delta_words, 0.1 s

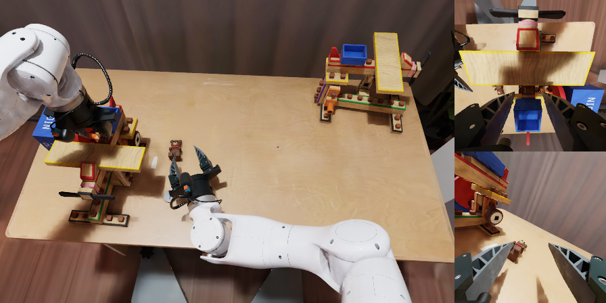R -117 750 388, -34 14 93, 87 -33 37, 64. L -306 618 376, 1 100 5, -100 0 8, 49. Camera 829, 0 88 47, 100 0 0

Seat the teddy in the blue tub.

R left 12 down 8 near 3 tipnear 6 cw 6 tipleft 4 open 1 L left 1 up 2 away 1 tipaway 0 open 1
